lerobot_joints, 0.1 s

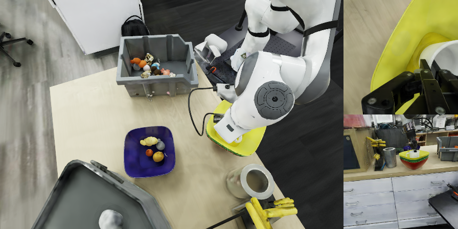R joints -8 17 33 -111 -12 109 -11, 491 190 119, -23 -16 -96, -65 76 3, 7. Camera 818 226 703, -30 -32 -90, -73 69 0
{"j1.pos": -8.3, "j2.pos": 16.9, "j3.pos": 33.2, "j4.pos": -111.3, "j5.pos": -12.2, "j6.pos": 108.7, "j7.pos": -11.1, "grip.pos": 8}

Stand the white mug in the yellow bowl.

{"j1.pos": -8.1, "j2.pos": 18.1, "j3.pos": 33.1, "j4.pos": -110.9, "j5.pos": -12.4, "j6.pos": 109.4, "j7.pos": -11.0, "grip.pos": 0}
